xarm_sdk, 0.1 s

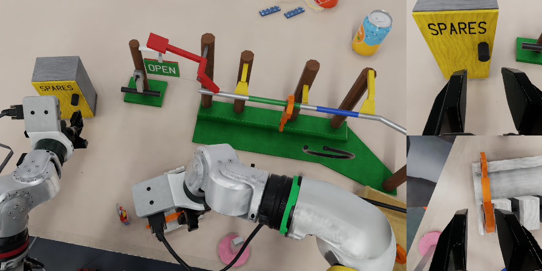R 221 12 81, -16 28 -95, 88 48 -1, 25. L 344 254 106, 87 24 -42, 27 -96 0, 32. Camera 75 -59 662, 45 10 -89, 22 -97 0
right.set_servo_cartesian([221.1, 12.4, 80.7, -179.5, -19.1, 118.4])
right.set_gripper_position(256)
left.set_servo_cartesian([344.2, 254.3, 106.2, 179.5, -64.9, 16.0])
left.set_gripper_position(326)

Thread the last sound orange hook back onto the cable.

right.set_servo_cartesian([220.0, 24.4, 81.5, -180.3, -19.2, 121.7])
right.set_gripper_position(267)
left.set_servo_cartesian([344.2, 254.4, 106.0, 179.5, -64.9, 16.1])
left.set_gripper_position(329)
